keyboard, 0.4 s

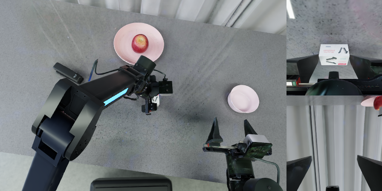R 277 484 94, 7 14 99, -100 -3 7, 85. L 89 692 234, 50 87 1, -2 0 100, 69. Camera 715, 6 94 33, 100 -6 0

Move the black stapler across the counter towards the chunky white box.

L> a13 r34 w2 q3
